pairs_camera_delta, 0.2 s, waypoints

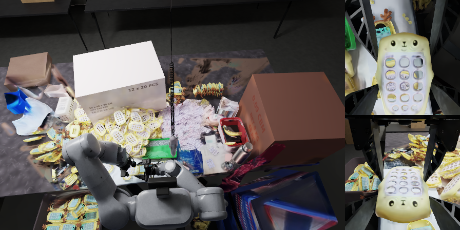R -233 354 1294, -93 13 33, 8 -84 53, 64. L -282 349 1292, 10 54 84, -7 84 -53, 65. Camera 1407, 0 -53 -85

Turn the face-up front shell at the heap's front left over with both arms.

R: position x=+0 y=+0 z=-1 rotation rx=+0.1 ry=-0.1 rz=+0.0 grip=-7 | L: position x=+0 y=-1 z=+1 rotation rx=-0.4 ry=-0.2 rz=+0.1 grip=+14
